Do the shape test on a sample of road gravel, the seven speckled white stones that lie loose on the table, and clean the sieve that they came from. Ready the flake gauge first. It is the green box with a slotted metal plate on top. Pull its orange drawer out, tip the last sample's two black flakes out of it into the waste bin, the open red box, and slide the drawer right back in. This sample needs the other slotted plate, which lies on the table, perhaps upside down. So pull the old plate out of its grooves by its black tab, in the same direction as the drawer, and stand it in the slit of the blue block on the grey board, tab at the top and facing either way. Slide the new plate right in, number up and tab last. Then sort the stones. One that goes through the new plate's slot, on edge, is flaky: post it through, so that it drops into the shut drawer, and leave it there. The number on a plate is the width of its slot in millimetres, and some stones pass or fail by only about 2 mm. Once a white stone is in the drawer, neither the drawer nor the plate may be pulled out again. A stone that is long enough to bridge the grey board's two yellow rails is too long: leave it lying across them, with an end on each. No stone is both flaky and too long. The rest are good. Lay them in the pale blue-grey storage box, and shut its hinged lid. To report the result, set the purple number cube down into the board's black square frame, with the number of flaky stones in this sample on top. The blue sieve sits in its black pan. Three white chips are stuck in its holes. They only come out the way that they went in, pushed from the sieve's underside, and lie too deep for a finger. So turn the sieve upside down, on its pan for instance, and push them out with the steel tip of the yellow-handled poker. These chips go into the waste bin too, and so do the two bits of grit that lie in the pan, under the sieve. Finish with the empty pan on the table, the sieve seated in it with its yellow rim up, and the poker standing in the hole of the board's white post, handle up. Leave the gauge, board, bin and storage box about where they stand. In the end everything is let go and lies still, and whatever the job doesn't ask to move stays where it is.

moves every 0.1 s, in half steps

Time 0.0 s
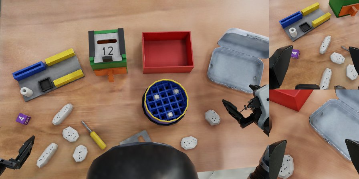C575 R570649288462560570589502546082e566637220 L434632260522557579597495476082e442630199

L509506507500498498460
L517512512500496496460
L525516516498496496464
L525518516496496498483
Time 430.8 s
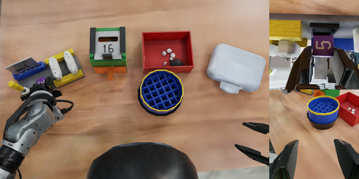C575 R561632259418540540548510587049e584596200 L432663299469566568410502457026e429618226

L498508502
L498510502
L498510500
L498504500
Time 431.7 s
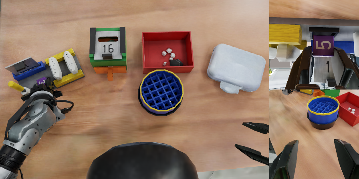C575 R561632259418540540548510587049e584596200 L432664299469566568410502457026e429619226

L500508500494500497490
L502510498492500495490
L502510498492500495490
L500510498494500497490
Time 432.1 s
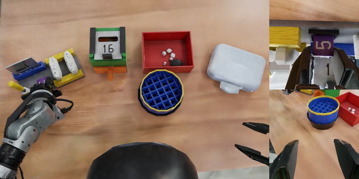C575 R561632259418540540548510587049e584596200 L431665299470569566410502457026e430619227

L500510498494500497490
L502510498
L502508498
L502506498
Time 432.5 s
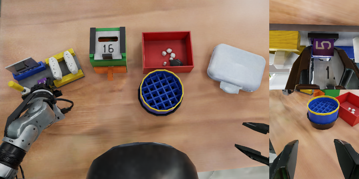C575 R561632259418540540548510587049e584596200 L431666299470570565410501457026e430619227

hold
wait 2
L502502498498500498514
L502502498498500498513
L505488494498500498511
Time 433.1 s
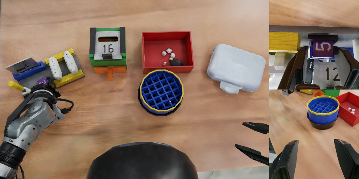C575 R561632259418540540548510587049e584596200 L431667299471571564410502457036e430619227

L505470490
L512454479501494492500
L515446471501486486500
L519454472502478478500
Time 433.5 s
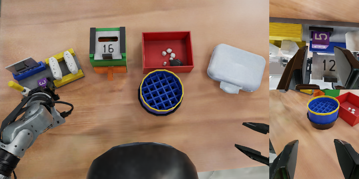C575 R561632259418540540548510587049e584596200 L433661294472573562412505453037e428615225

L516462475502476476500
L512474481502478478500
L510476481502478480500
L510478479502476478500
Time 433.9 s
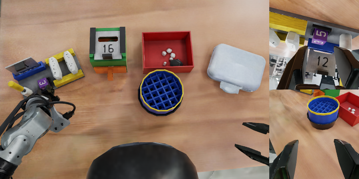C575 R561632259418540540548510587049e584596200 L436658290473577558420516442037e427614222

L510480479500478480500
L510480479500480478500
L510480477500480476500
L508482477502482476500
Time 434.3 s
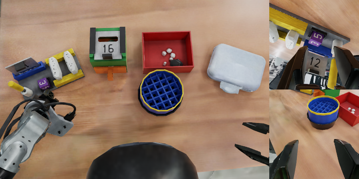C575 R561632259418540540548510587049e584596200 L438656285477582553431525432037e427613218

L508478479502482476500
L508478479502482474500
L510480481502484474500
L508480479502486474500
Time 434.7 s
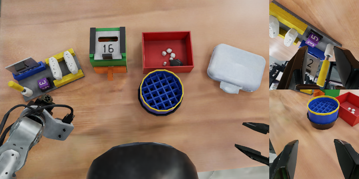C575 R561632259418540540548510587049e584596200 L439653281485584551443535426037e427613213

L508480477503486472500
L506482476502488474500
L506480476502490474500
L506482474501490472500
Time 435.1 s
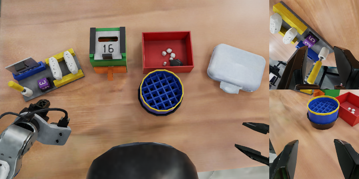C575 R561632259418540540548510587049e584596200 L440651276495586551455544422037e429614207

L506482474501492472500
L507484473501494472500
L505484470499496472500
L503486470499496472500
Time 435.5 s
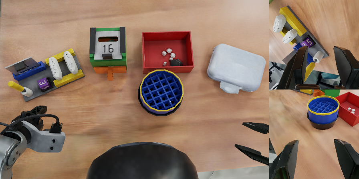C575 R561632259418540540548510587049e584596200 L441649272507585551467551420037e431615202

L503484470499496470500
L503486468497496468500
L503488470497496472500
L503488470497498470500
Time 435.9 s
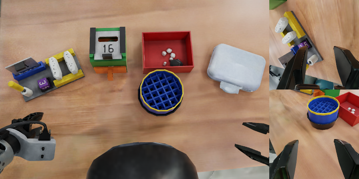C575 R561632259418540540548510587049e584596200 L442646267521583551479555419037e434616197

L503486468495498467500
L501488472495498469500
L503486470495498467500
L503486470493498465500
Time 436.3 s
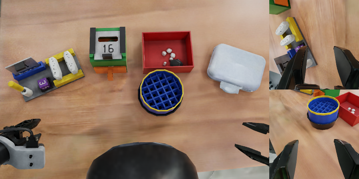C575 R561632259418540540548510587049e584596200 L442644262535579550490556418037e435615195

L502488474493498471500
L502488476493498471500
L504488476491498469500e495470491
L502490478491496471500e493466491
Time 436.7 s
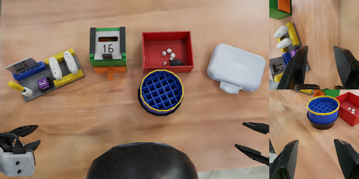C575 R561632259418540540548510587049e584596200 L442643258548575546500553415037e435613194

L504486480489496467500
L506484480490492461500
L508484479484492458500
L508484479482490458500e492466499
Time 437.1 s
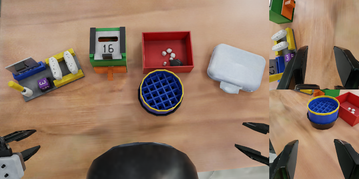C575 R561632259418540540548510587049e584596200 L443640255561566544514546412037e434610193

L508484483480488458500e490460503
L507484487480486458500
L507482495482484458500
L507484493478486460500
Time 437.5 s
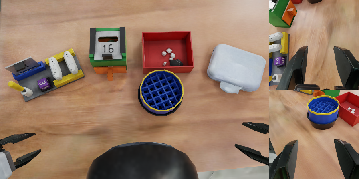C575 R561632259418540540548510587049e584596200 L445637253572555542529531409037e432605194

L507486495474484459500e491470509
L507488495474484459500e491466511
L506486499474484461500
L506484501478482462500
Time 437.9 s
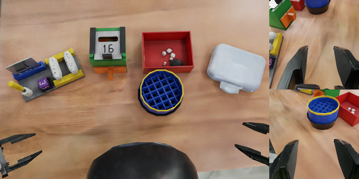C575 R561632259418540540548510587049e584596200 L446635253580544541541510409037e431601196

L502490498482488474500
L500496498489492485500
L498500498494496495500
hold
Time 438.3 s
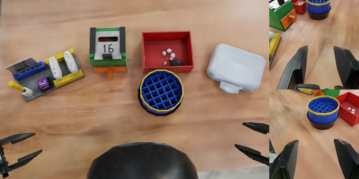C575 R561632259418540540548510587049e584596200 L446634253582539542544502410037e431600196

L498502496
hold
hold
hold
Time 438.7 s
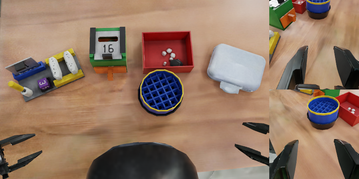C575 R561632259418540540548510587049e584596200 L446634253582540542545501411037e431600196

hold
hold
hold
hold
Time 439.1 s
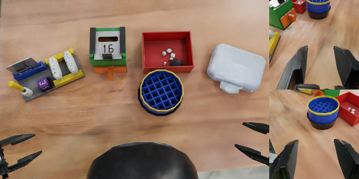C575 R561632259418540540548510587049e584596200 L446634253582540542545501411037e431600196

hold
hold
hold
hold
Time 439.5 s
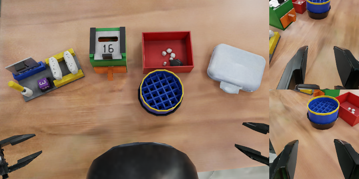C575 R561632259418540540548510587049e584596200 L446634253582540542545501411037e431600196

hold
hold
hold
hold
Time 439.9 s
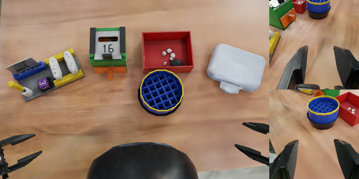C575 R561632259418540540548510587049e584596200 L446634253582540542545501411037e431600196

done
